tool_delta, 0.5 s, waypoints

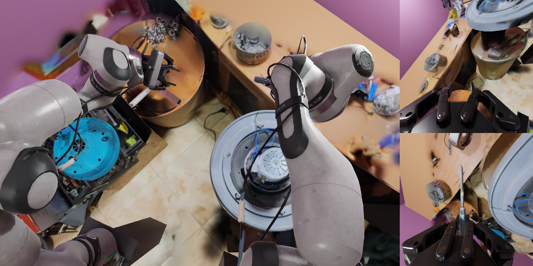R 166 837 372, -38 88 28, -18 22 -96, 23. L -175 920 441, 63 78 5, -33 33 -89, 52. Camera 1283, -8 97 23, 100 9 0

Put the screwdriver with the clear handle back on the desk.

R669534392485533511477 L385530571475468512499
